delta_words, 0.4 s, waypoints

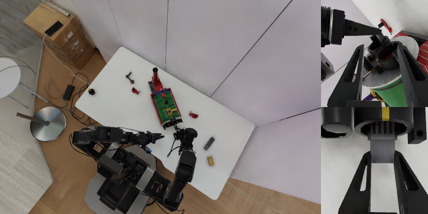R 120 1248 191, -21 70 68, 94 -3 33, 25. L 2 1220 138, 89 42 18, -46 79 42, 39. Camera 1323, 0 97 26, 100 0 0

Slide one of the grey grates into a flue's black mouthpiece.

R left 4 down 2 away 11 tipaway 0 close 24 L right 0 open 1
